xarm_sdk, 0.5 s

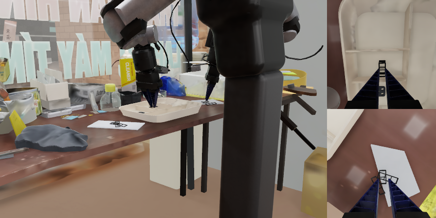R 273 -249 30, 24 18 -95, 61 -79 0, 23. L 347 28 30, -3 -28 -96, -100 2 2, 15. Camera -508 952 285, 64 -74 -21, -76 -65 0
right.set_servo_cartesian([272.9, -249.1, 29.7, 179.9, -17.3, 37.6])
right.set_gripper_position(193)
left.set_servo_cartesian([346.7, 27.6, 29.6, 178.8, -16.1, -90.8])
left.set_gripper_position(125)

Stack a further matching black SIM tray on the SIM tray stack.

right.set_servo_cartesian([274.5, -247.0, 20.9, 180.0, -17.3, 37.7])
right.set_gripper_position(179)
left.set_servo_cartesian([345.5, 28.0, 21.1, 178.6, -16.1, -90.7])
left.set_gripper_position(91)
